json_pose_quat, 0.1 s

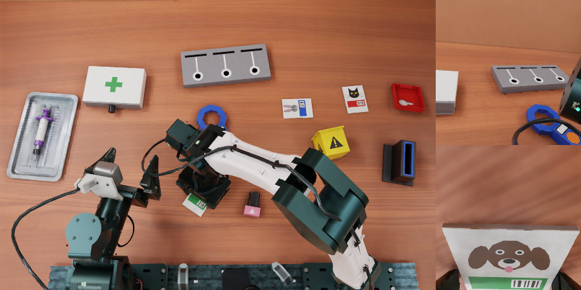R 186 80 14, -28 19 -94, -57 -82 0, 60. L 237 205 179, 96 -25 -8, -23 -95 21, 96. Camera 22 29 897, 32 1 -95, -1 -100 -1
{"right": {"position": [0.186, 0.080, 0.014], "rotation": [0.051, -0.941, 0.291, 0.166], "gripper": 0.060}, "left": {"position": [0.237, 0.205, 0.179], "rotation": [0.157, 0.735, -0.019, 0.659], "gripper": 0.096}}

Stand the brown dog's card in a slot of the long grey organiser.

{"right": {"position": [0.185, 0.077, 0.017], "gripper": 0.048}, "left": {"position": [0.237, 0.204, 0.179]}}
